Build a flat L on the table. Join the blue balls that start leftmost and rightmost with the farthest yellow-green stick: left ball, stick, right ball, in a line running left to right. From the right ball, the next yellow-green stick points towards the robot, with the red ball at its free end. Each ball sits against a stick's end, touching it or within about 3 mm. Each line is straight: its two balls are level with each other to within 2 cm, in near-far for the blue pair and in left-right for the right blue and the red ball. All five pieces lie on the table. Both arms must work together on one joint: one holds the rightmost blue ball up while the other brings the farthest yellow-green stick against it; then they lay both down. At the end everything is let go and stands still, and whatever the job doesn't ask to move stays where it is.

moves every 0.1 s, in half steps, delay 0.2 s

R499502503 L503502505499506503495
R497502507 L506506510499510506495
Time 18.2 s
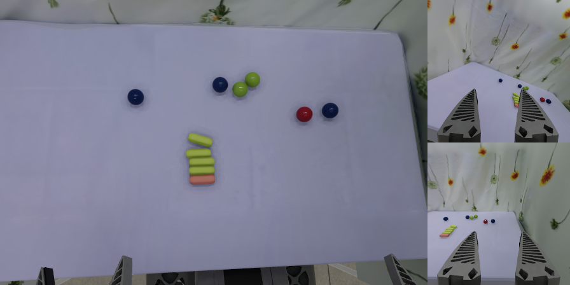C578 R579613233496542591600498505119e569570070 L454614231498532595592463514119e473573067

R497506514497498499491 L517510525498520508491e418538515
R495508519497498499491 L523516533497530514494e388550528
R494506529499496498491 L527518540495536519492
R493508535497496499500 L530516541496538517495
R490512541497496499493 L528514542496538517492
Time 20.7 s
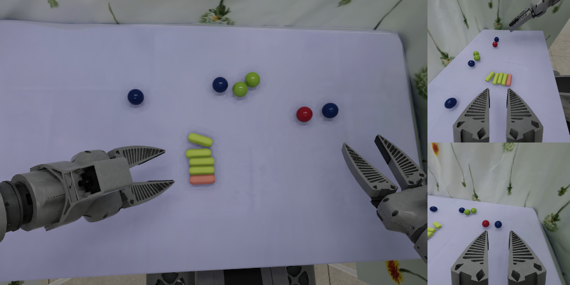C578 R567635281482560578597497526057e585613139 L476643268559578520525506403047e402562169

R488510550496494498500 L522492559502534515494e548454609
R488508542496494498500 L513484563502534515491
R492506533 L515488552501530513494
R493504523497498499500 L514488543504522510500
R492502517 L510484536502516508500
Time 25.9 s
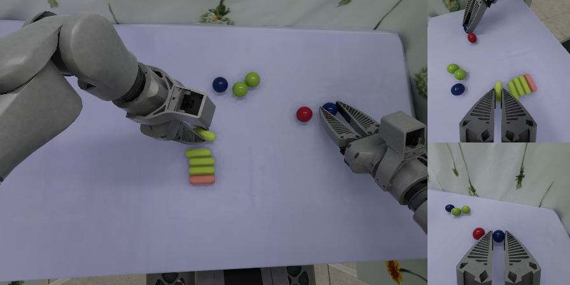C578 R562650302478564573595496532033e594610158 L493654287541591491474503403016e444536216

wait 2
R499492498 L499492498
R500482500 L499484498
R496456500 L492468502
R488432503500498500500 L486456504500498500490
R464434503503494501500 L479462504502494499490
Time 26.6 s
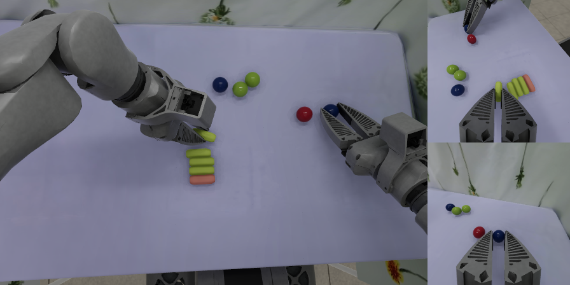C578 R562647301478565573595496532033e594610159 L493652286541591491474502403016e442534216

R443446502503492501500 L472474503502492499504
R445464498503492501500 L473484505501494502500e487478494
R442472498503490501500e503494520 L475490506501494502500e493480497
R434480496500488500500e504494521 L477486509502494499500
R432478497502490499500 L473488505502494499490
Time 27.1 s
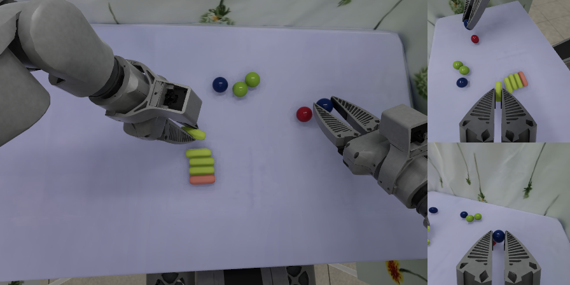C578 R550638299473565571592497538033e591609164 L487647286541591493478502402016e437530214

R454480502502494499500 L480494503
R448484499503492501500 L482494504500494500504
R437484496503490501500e500494519 L474494504500494500500
R427484496503488501500e497492523 L469494503501492502500
R458482505502494499500 L480496503
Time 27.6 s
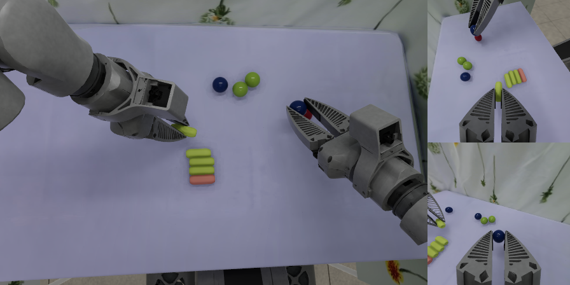C578 R534636296467565568589497546033e590608168 L481645286542590495482502402016e434528212

R453486503502494499500 L479494504500496500490e496486498
R434490496501490502500 L474494504500494500490e495486496
R426488494501488502500e496492524 L474488511503494501504
R451486500503492501500e506490522 L483490506
R456486506503492498500 L479494504500494500500
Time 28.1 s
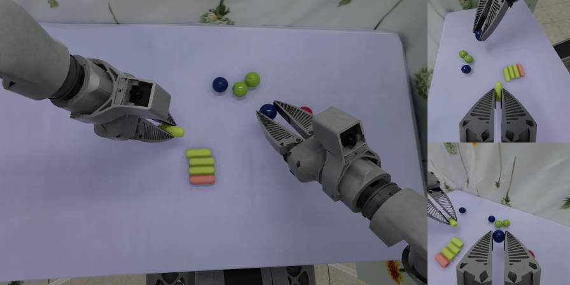C578 R519635294461565565584497554033e587607171 L476644286542591496487502401016e431526211

R442490501502490499500 L473494502500494500500
R425486497501488502500 L471494502500492500490
R448486499503492501500 L481496500
R449488501503492501500 L480496503500494500504
R436492499503490501500e495488526 L474494504502494499500
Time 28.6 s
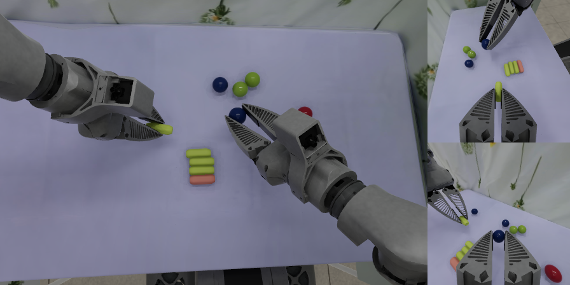C578 R506634292456565562580496560033e585605176 L470643286542591498491502400016e428525209

R423490498501488502500e494484532 L470494504502494499500
R456486506503494501500 L480496503e499486498
R455488504503494501500 L482494502501496502490e499486498
R435496498503490501500 L478484511503494501490
R425496497503488501500 L472488508500492500504
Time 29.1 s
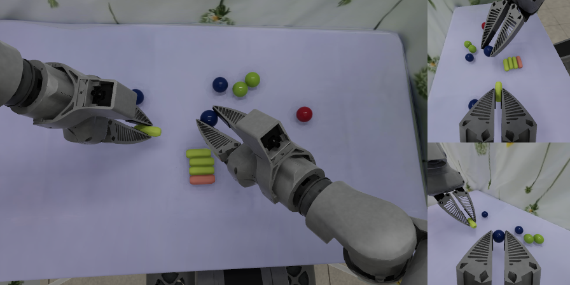C578 R490635290451565557574497567033e582603181 L465642286543590500495502400016e425523207

R450492503503494501500 L477494505
R453492503503494501500e494486525 L479494504501494502500
R446496500503492501500e495484526 L479492504
R454492505503494501500 L479494504502494499500
R460492503503494501500 L480496503500496500490
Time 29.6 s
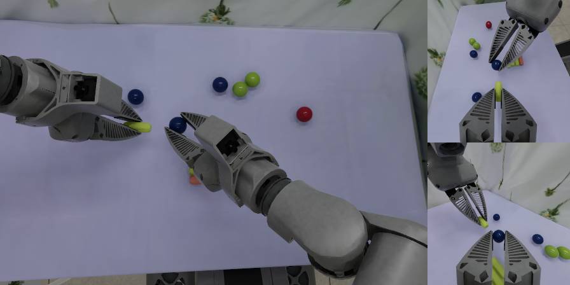C578 R477636287447565554569496573033e579601184 L460641286542591502499502400016e424522206

R471492502 L487496501
R477492505503496501500 L491496501500498500504
R476494503 L492496502
R478492502500496500500 L494496501500496500500
R480492503e498490515 L496496500e503486501
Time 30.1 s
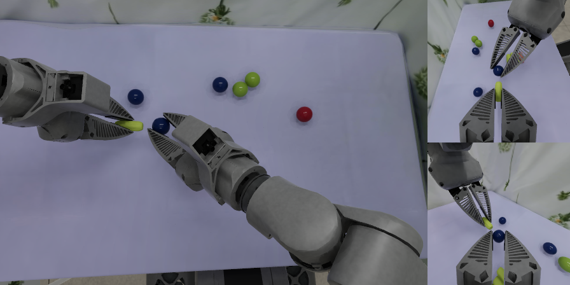C578 R470637287444565552566496575033e577599187 L457641287542591503501502400016e423522205

R488492503 L497498502500498500490e506486501
R494492506 L506490510
R499494506 L511494507503500501504
R498494504 L512496504
R498494504 L508498502
